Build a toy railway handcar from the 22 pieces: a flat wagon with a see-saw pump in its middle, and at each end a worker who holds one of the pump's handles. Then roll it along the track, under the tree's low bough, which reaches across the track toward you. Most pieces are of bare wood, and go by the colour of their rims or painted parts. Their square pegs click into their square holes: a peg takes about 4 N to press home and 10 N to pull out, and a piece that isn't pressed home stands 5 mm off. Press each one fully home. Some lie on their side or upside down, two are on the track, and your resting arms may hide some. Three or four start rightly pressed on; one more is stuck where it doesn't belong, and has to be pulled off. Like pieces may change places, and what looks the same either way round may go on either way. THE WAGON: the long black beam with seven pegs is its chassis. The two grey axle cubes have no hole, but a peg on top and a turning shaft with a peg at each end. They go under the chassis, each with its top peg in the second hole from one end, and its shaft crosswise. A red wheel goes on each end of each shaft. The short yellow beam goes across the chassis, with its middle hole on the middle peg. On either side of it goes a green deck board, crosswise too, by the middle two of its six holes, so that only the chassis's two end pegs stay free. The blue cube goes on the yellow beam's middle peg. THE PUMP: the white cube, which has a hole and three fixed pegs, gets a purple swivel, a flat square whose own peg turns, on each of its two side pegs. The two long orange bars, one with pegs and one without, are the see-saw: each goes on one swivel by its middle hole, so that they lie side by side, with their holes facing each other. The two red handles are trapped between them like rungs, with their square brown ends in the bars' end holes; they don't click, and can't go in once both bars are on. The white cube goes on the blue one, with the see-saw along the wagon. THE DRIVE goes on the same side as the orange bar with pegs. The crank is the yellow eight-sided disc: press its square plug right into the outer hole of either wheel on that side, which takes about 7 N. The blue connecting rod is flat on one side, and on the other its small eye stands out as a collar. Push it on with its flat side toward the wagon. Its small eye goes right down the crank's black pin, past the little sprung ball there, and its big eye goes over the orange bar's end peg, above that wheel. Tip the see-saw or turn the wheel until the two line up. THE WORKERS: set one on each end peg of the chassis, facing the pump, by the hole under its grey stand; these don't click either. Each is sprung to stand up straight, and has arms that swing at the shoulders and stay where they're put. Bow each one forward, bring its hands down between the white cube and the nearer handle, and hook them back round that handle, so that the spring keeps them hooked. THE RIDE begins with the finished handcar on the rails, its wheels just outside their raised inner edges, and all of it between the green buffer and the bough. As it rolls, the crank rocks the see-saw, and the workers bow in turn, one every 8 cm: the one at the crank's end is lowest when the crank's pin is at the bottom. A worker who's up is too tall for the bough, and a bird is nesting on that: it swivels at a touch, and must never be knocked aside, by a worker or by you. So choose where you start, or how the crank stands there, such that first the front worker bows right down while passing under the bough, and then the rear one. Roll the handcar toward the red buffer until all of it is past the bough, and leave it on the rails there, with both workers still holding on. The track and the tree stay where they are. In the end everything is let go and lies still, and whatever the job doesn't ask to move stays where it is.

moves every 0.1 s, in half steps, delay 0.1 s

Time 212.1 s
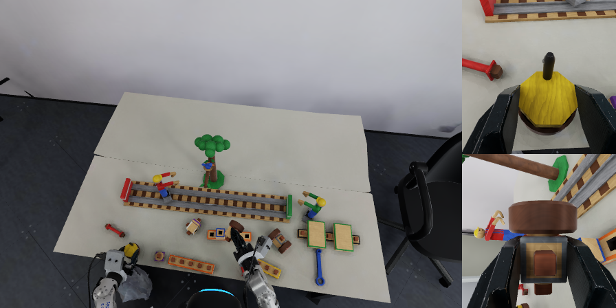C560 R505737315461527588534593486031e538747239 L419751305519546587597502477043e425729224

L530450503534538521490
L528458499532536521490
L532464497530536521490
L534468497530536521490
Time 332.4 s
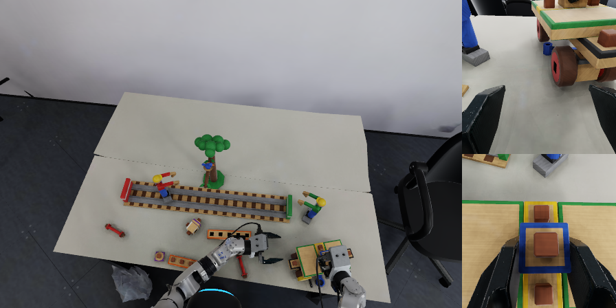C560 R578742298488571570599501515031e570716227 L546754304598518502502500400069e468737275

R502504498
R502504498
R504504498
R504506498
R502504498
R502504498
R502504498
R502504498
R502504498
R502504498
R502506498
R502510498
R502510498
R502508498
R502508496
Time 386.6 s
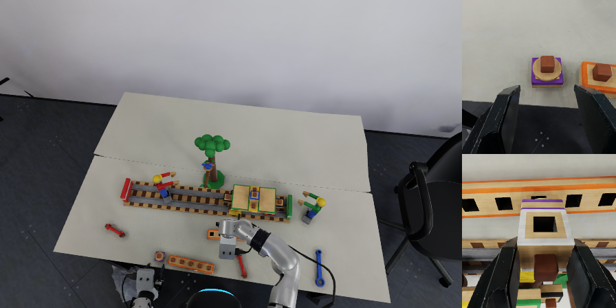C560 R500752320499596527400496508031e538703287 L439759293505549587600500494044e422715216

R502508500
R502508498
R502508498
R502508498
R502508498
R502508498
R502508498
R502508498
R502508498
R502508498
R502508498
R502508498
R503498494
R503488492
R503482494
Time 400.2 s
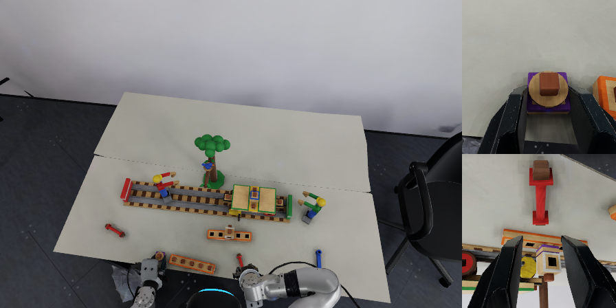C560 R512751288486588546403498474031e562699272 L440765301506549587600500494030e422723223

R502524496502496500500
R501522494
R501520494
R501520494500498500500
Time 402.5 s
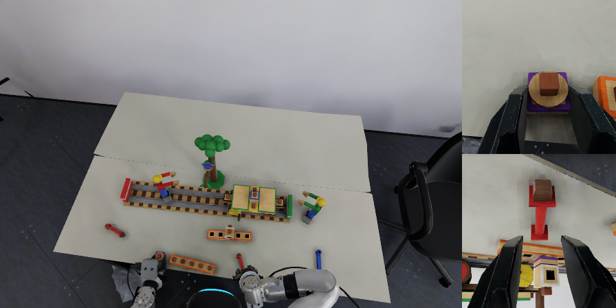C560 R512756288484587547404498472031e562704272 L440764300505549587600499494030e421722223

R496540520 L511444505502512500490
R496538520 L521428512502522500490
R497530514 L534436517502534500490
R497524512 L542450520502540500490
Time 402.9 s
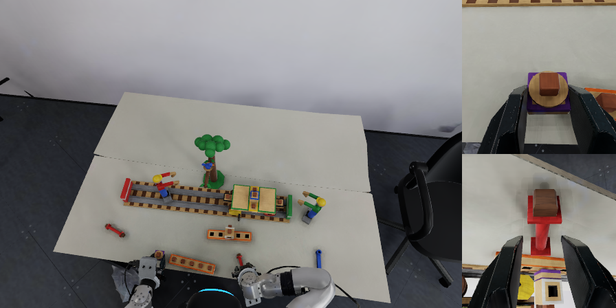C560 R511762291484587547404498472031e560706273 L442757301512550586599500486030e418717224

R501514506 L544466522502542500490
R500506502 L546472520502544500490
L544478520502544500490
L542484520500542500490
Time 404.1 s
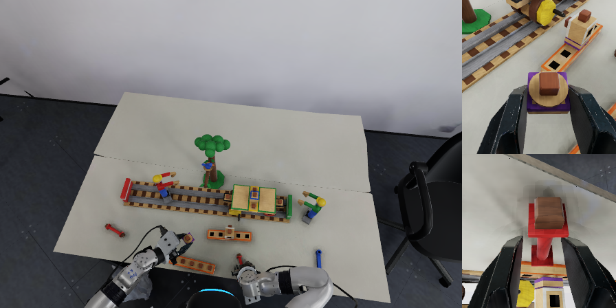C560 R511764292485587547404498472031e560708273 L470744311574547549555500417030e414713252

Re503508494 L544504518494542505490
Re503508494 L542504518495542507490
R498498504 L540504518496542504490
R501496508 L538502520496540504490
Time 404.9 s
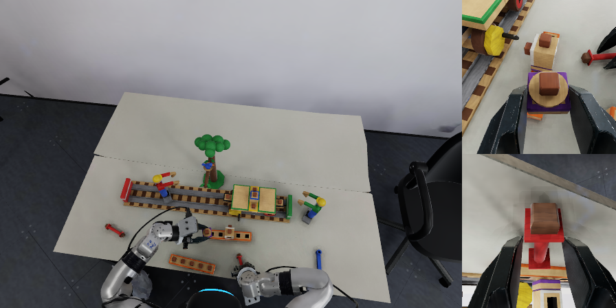C560 R511764292484587546404498471031e560709273 L485744315587549510513497401030e423719271

R500498504 L516492517504518502490
R502498504 L513492515504516500490
R500498504 L511488515504516500490
R503498506 L513486515504516500490
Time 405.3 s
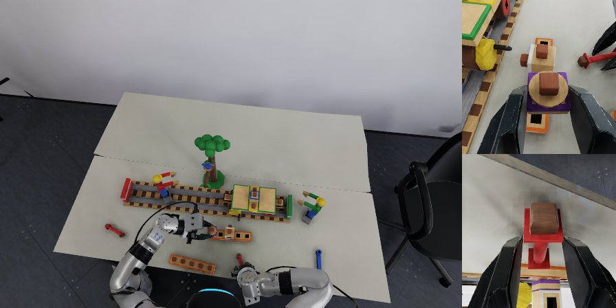C560 R511764292484587546404498471031e560709273 L487744316587550501503497400030e427719276

R502498504 L513486515504516500490
R503496506 L511486515504516500490
R502496504 L507486513504510500490
R502496504 L501488512504504500490
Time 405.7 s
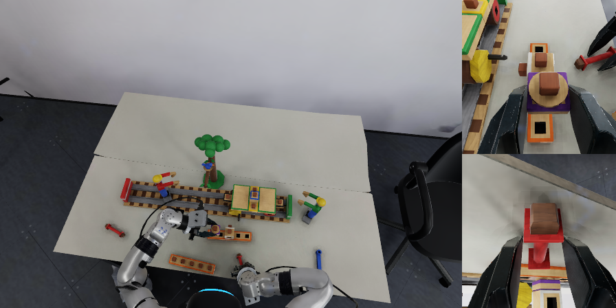C560 R511764292484587546404498471031e560709273 L490744317586550492493497400030e431719280

R502498504 L499488508
R502498504 L501484510506500497490
R502498504 L503484510506500497490
R502498504 L503484510506500497490
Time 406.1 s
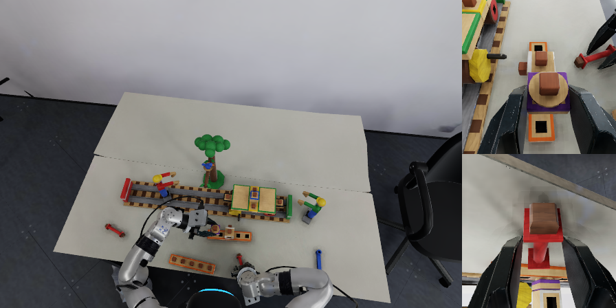C560 R511764292484587546404498471031e560709273 L490744317586550491492497400030e432719280

R502498504 L503484510506500497490
R502498504 L501484510506500497490
R502498504 L501484510
R502498504 L503484510
L503484510
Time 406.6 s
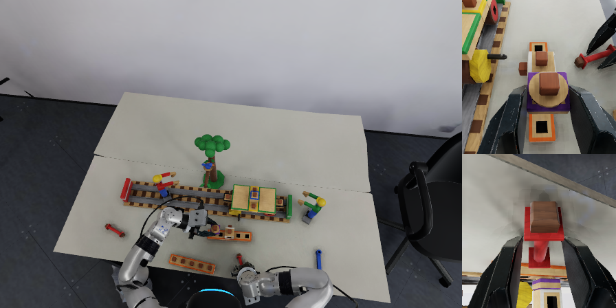C560 R511764292484587547404498471031e560709273 L490744317586550491492497400031e432719281

L503484508
L501484510
L501484508
L501484508
L501484510
L501484510
L501484510
L501484510
L501484510
L501484510
R500500500500500500470 L523480508506498497490
R500500500500500500470 L539478504506498497490
R500500500500500500483 L546482500
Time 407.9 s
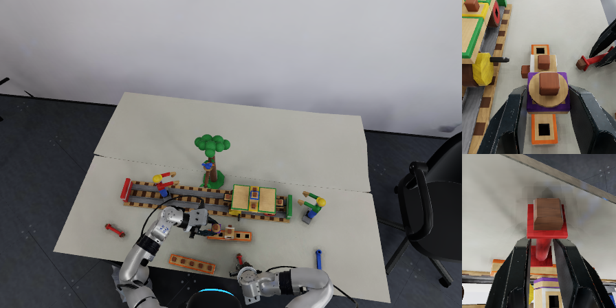C560 R511764292484587547404498472013e560709273 L491743318586550492492498400031e432719281

R500500500500500500492 L540486500
R500500500500500500492 L526492499
R500500500500500500492 L518500500504500500490
L516504500
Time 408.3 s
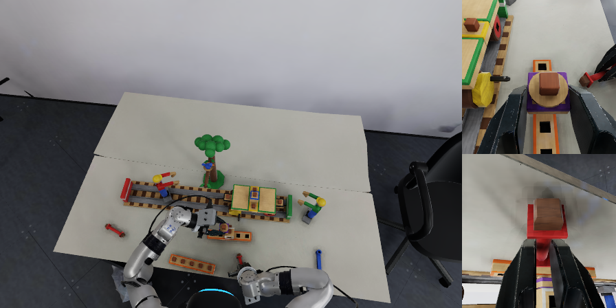C560 R511764292484587547404498472009e560709273 L497742318587549493493499400031e435719283

L518506500
L518506498
L516506500
L514508501
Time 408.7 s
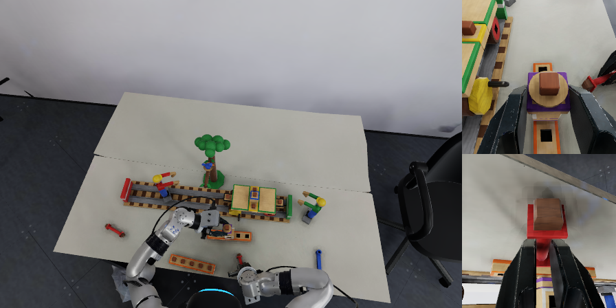C560 R511764292484587547404498472009e560709273 L500743318587549493492500400031e436720283

L512506501
L508502501
L504500502
hold
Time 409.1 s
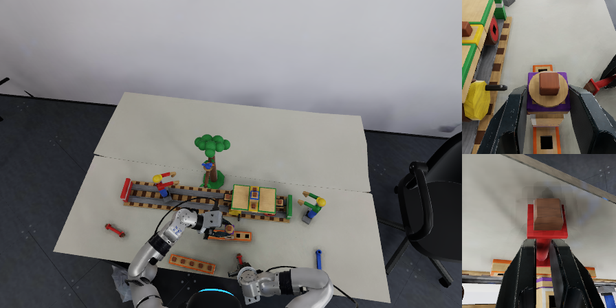C560 R511764292484587547404498472009e560709273 L502744317587549493492500400031e437721283

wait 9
L500502500
L500502498
L500504498
L500504498
L500504496
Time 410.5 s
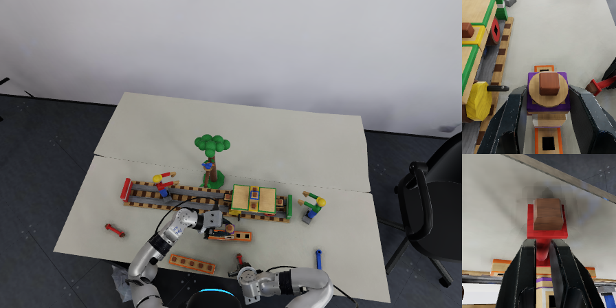C560 R511764292484587547404498472009e560709273 L502744318587549494492501400031e437721283

L500504496
L500504496
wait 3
L500502496
hold
hold
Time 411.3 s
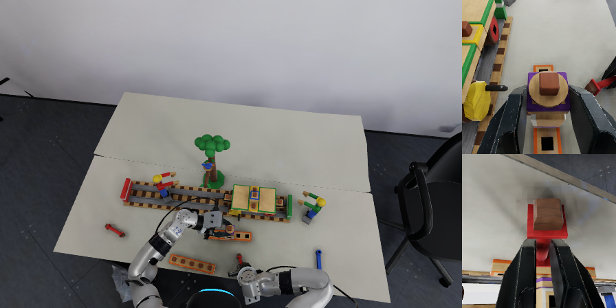C560 R511764292484587547404498472009e560709273 L502745317587549494492501400031e437721283

hold
L498506500498500500490
L498510500
L498512500
L498512500
L500510500
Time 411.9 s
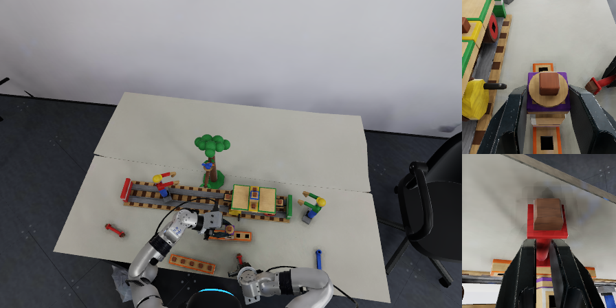C560 R511764292484587547404498472009e560709273 L502746317587549494492501400031e438722283

L500510500
L500508500
L500506500
hold
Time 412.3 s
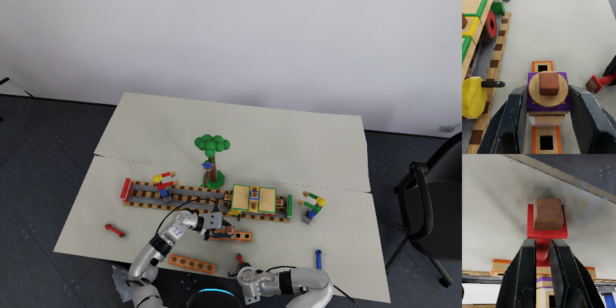C560 R511764292484587547404498472009e560709273 L502747317587549493492500400031e438722283

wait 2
L496514500496500502490
L494522499496498504490
L494520499496498504490
L492524497495498507490
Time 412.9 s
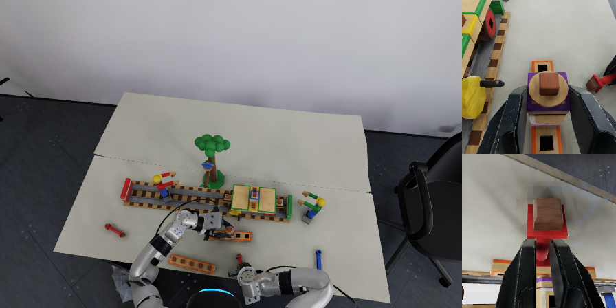C560 R511764292484587547404498472009e560709273 L502748317587549493492500400031e438723283

L491526495493498509490
L489530495493496509490
L489526495493496509490
L487530495493498509490
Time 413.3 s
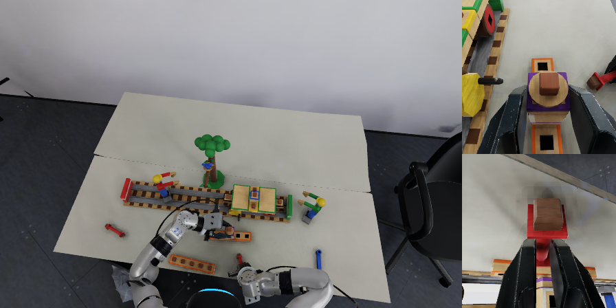C560 R511764292484587547404498472009e560709273 L502749317587549493492500400031e438723283

L485536493491496511490
L485536493491496511490
L485534493491496511490
L485534493491496511490
L485534493491496511490
L485534493491496511490
L485534493491496511490
L485534493491496511490
L485534493491496511490
L485534493491496511490
L485534493491496511490
L485534493491496511490
L485534493491496511490
L485534493491496511490
L485534493491496511490
L485534493491496511490
L485534493491496511490
R500482500 L496512498496498504490
R500462500 L504490502502500498490
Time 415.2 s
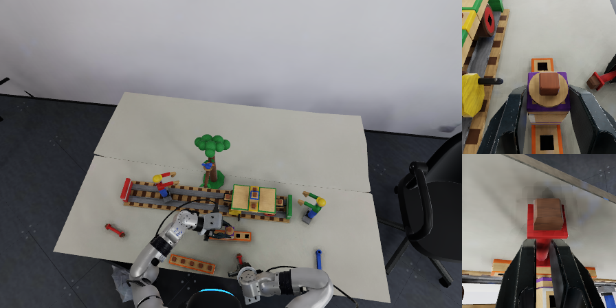C560 R511763293484586548404498472009e560707273 L502749317587549493492500400031e438723283

R500448500491508507492 L502492502502500498516
R500448500481516514492 L502496500500500500516
R500462502474522521492 L502498500500500500514
R496474502470524523492 L502496500
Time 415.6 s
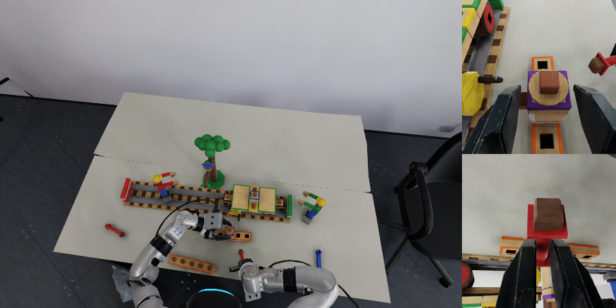C560 R512754294483588544403491479009e562702272 L502749317586550493492499400045e438723283

R497484508468528523492 L502494500
R497486510470528523492 L500494502
R499488512470530523492 L484486504
R501488514472530523492 L468476503
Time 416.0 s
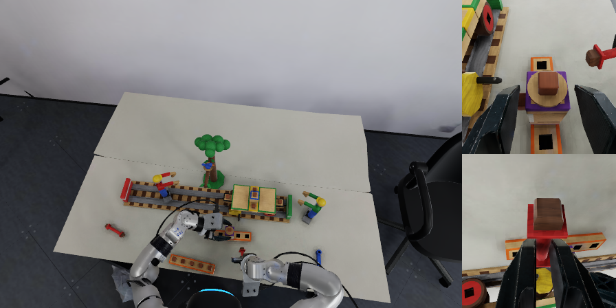C560 R512752296477592531403477498009e563698270 L501749317586550493492499400045e437722282

R500488516472530525492 L456468504
R500488516472530525492 L456464502
R500488516472528525492 L464476501503502512500
R500488516470528525492 L474486501508506525500
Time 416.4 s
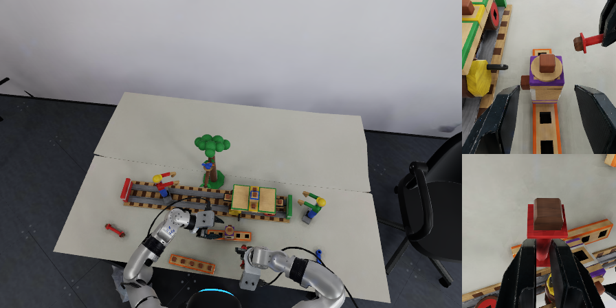C560 R512750298470593520408466519009e564697270 L494745318585552493492500400045e434719282

R500490518470530525492 L468498499512508537500
R498490518470530525492 L454508498510508543500
R496490518472530525492 L436508500510508543485
R496488518472530527492 L426508499510508543485
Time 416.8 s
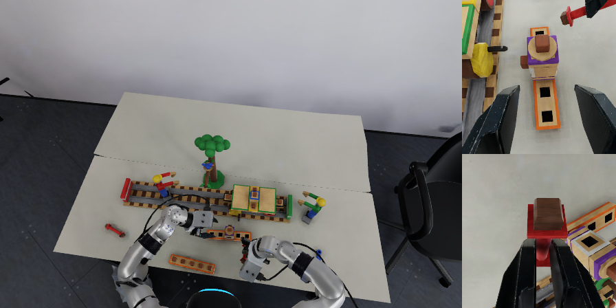C560 R513749301462592512417461539009e564698270 L488744318573568493487504401043e432714283

R496488518472528525492 L416508500512508543490
R496488518472528525492 L414506500512508541500
R495488515482520518492 L440504500509506527500
R497488514484520518492 L440502500509506527500
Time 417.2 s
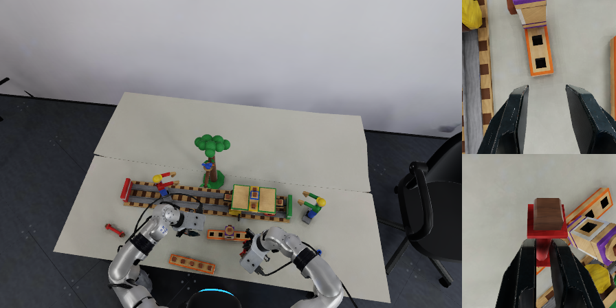C560 R513748304451587504431459560009e563700271 L473746318553585495480506402030e427708281

R495488515482520520492 L430502501509506529500
R495490515484518518492 L434502502509506527500
R495490515482518518492 L432502503509506527500
R498488516482520520492 L426502503511506529500
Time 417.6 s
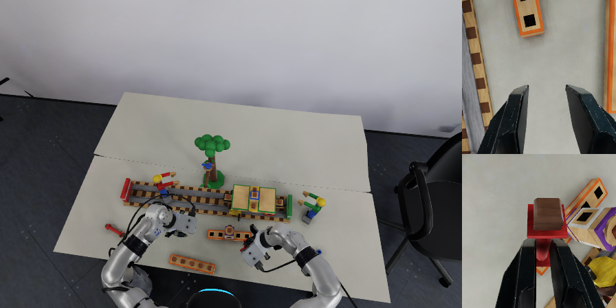C560 R514748306446584501440460569009e563701271 L464747317541591496475507403030e425706279

R495490515484520518492 L428500505509504527500
R496488517484520518492 L428502503509506527500e484472483
R496488517480520520492 L420506502509506531500e484472481
R498488518482520518492 L422506502509502529500
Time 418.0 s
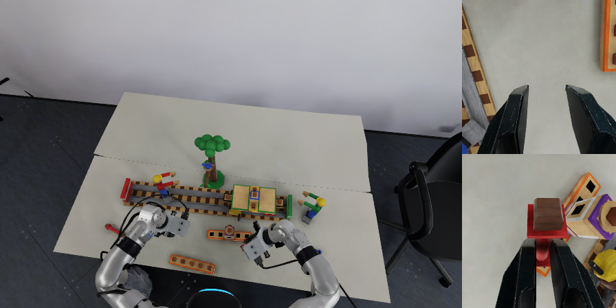C560 R514748308439579499451464579009e562703271 L452747318525597500470508405030e422703276

R498488518484520520492 L426510499507504527500
R498488518482522520492 L420506502509504529500
R498490516484520518492 L424504503509502527500
R498488520484522518492 L420504504509502529500
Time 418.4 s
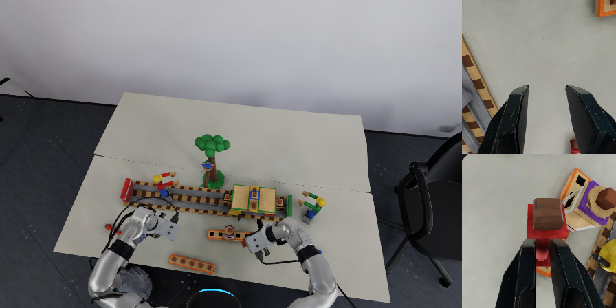C560 R514747310431572498466470589009e561705272 L438748318507600505464507407030e420699273

R498490520482522520492 L414506502509504531500
R498490518484520518492 L420504502509502529500
R498490518484520518492 L420506502509504529500
R498490520482522520492 L414508502509504531500
